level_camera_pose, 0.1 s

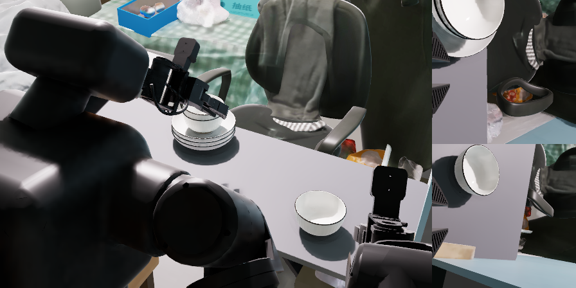R 294 701 703, 21 60 77, 97 -3 -24, 25. L 7 717 1146, 48 71 52, 81 -14 -57, 25. Camera 883, 0 58 81, 100 0 0
R573675426521560577597497476025 L502679537548571552581486443025

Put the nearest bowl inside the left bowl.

R573675426521560577597497476026 L513681523555571545573486433026
